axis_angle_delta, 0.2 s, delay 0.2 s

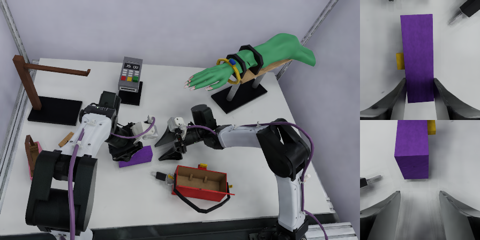R 327 68 32, -19 94 -27, 98 19 -2, 53. L 297 179 76, 8 -59 -81, -99 -16 1, 36. Camera -118 200 859, 56 -21 -80, -11 -98 18

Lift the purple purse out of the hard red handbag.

right position: -0.2 0.3 0.2; rotation: 0.44 -0.43 0.79 1.5; gripper: 5.3
left rotation: -0.19 -0.98 -0.02 0.1; gripper: 0.0
